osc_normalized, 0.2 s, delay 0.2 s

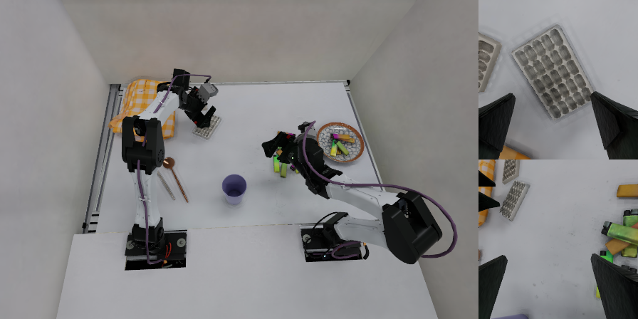R 311 -122 133, 87 35 -34, 11 -82 -56, 94. L 500 156 68, 33 -52 -78, -84 -55 2, 91. Camera -153 38 917, 47 -3 -88, -4 -100 2

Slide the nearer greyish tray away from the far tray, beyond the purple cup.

[0.000, 0.000, 0.000, 0.000, 0.000, 0.000, -0.96, -0.002, 0.001, -0.003, 0.000, 0.000, 0.000, -0.87]
